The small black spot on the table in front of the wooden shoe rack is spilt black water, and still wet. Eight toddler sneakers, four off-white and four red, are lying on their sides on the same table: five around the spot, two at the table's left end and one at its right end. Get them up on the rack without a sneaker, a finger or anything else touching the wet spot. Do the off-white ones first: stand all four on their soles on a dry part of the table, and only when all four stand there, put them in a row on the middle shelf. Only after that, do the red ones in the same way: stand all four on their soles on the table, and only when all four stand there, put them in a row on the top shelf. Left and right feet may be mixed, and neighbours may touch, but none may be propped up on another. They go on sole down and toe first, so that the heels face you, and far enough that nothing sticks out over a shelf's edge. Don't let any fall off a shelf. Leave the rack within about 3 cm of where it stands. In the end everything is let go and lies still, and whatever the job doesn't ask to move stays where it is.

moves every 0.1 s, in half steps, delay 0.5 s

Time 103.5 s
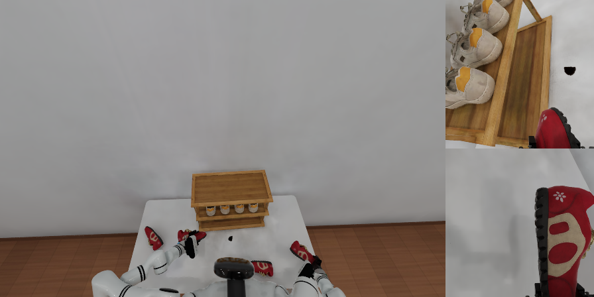C546 R629818329520570569536429561043e609728233 L463802359534567566519564426045e401726272

R493526505506498497490 L521564500511484504490
R495518504 L528552499505490496490
R497506505e511502506 L513526505505494496490
Re513496501 L500516504502492492490
R504498500 L502504505503496495490
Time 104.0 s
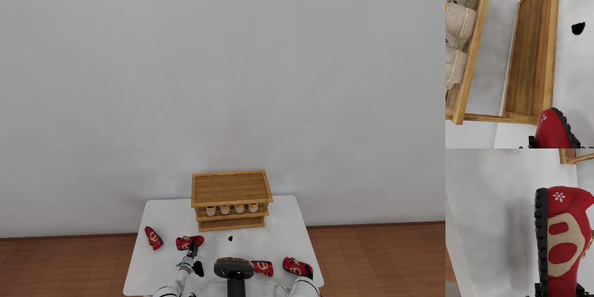C546 R622830322518551584507414550043e584745228 L459824358511548587516586451045e436757241

L504498505
L504496502
L504498502
hold
hold
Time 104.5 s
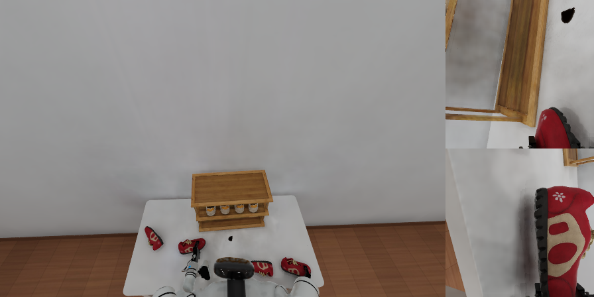C546 R622832323519550585507413550043e584748231 L462832357507546589519587454045e457761241

hold
hold
hold
hold
hold
